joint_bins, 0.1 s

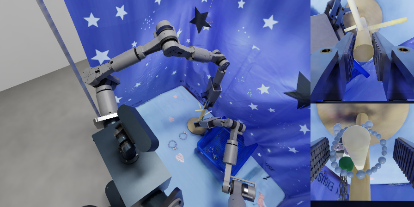R joints -43 104 77 -68 35 79 143, 497 94 86, 13 51 -85, -97 24 0, 68. L joints 148 -92 -97 -53 -15 -64 19, 502 106 268, 0 1 -100, 53 85 1, 19. Camera -81 -212 1117, 32 48 -82, 83 -56 0

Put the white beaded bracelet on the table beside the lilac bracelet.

130 125 123 129 132 126 131 170 128 128 128 128 128 128 128 41
